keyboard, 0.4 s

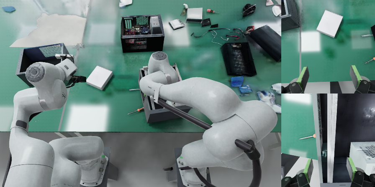R 52 949 525, -8 100 -2, 97 8 21, 74. L -362 773 510, 1 87 49, 100 0 -1, 88. Camera 1169, -1 88 48, 100 1 0

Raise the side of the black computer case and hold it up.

R> a1
